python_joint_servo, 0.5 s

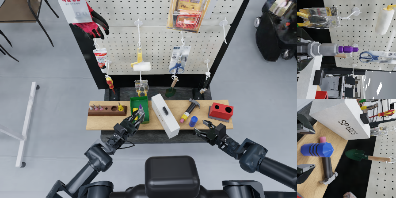R joints -3 -85 50 -126 -58 -10 -7, 386 -216 227, 70 58 -41, 64 -77 0, 60. L joints 10 48 -25 -123 36 -1 0, 435 104 302, 76 -65 0, -65 -76 0, 23. Camera 15 48 1322, 44 1 -90, -1 -100 -2
right.servo_j([-0.049, -1.489, 0.865, -2.192, -1.006, -0.174, -0.129])
right.gripper.move(0.060)
left.servo_j([0.175, 0.834, -0.439, -2.153, 0.620, -0.020, -0.006])
left.gripper.move(0.023)

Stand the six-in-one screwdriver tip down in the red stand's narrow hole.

right.servo_j([-0.047, -1.464, 0.871, -2.168, -0.989, -0.170, -0.124])
left.gripper.move(0.000)
